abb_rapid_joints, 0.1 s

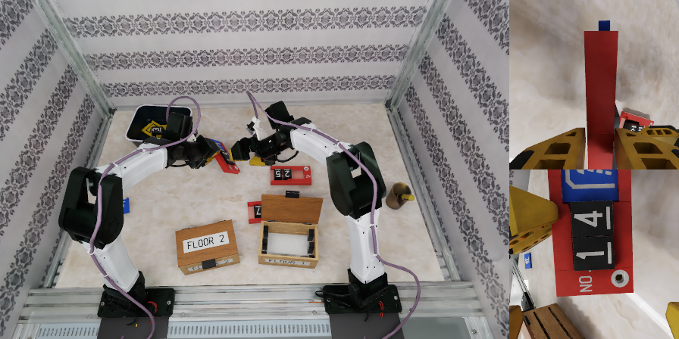R joints 26 121 93 -34 -46 18, 392 13 116, 0 79 -62, 35 -58 -74, 90. L joints -19 103 71 -18 20 -55, 424 106 113, 46 -50 -73, 33 -67 66, 16. Camera -167 -41 893, 56 2 -83, -1 -100 -3
T_ROB_R: MoveAbsJ [25.5,120.8,93.3,-33.9,-45.8,18.0], vmax, fine, tool0;
T_ROB_R: g_MoveTo 90.5;
T_ROB_L: MoveAbsJ [-18.8,103.0,70.9,-18.5,20.0,-55.5], vmax, fine, tool0;
T_ROB_L: g_MoveTo 16.0;

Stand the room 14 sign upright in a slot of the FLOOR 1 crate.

T_ROB_R: MoveAbsJ [26.7,122.4,92.8,-29.1,-45.9,20.0], vmax, fine, tool0;
T_ROB_R: g_MoveTo 90.6;
T_ROB_L: MoveAbsJ [-18.6,102.8,70.5,-18.3,20.4,-55.2], vmax, fine, tool0;
T_ROB_L: g_MoveTo 5.3;
